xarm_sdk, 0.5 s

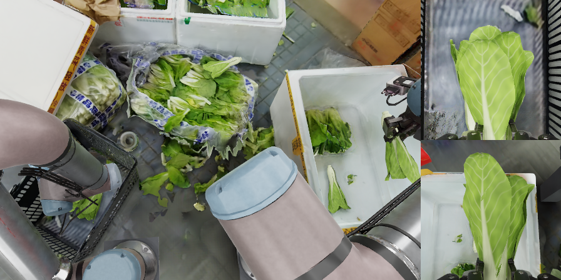R 272 -518 574, -19 0 -98, -2 100 0, 27. L 314 418 147, 0 0 -100, 54 84 0, 28. Camera 72 3 1272, 31 -7 -95, -8 -100 5
right.set_servo_cartesian([272.4, -517.7, 574.0, 179.9, -10.7, -179.0])
right.set_gripper_position(261)
left.set_servo_cartesian([314.2, 417.7, 146.9, 179.8, 0.0, 147.4])
left.set_gripper_position(272)

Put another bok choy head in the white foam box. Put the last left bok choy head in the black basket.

right.set_servo_cartesian([272.3, -517.6, 574.0, 179.8, -10.8, -179.0])
right.set_gripper_position(264)
left.set_servo_cartesian([283.9, 417.4, 111.4, 179.9, -0.2, 147.5])
left.set_gripper_position(264)
